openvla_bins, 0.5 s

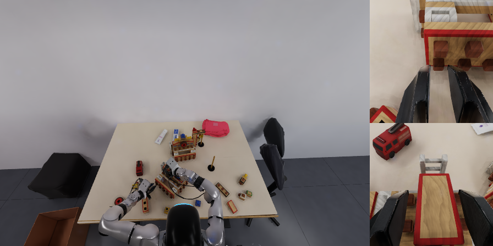R -113 291 942, -67 -1 75, 62 -55 55, 50. L -200 402 931, 54 -14 83, 78 45 -43, 17. Camera 1004, 1 -70 -72

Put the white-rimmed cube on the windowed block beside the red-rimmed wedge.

144 129 111 128 128 128 161 128 128 128 128 128 128 54
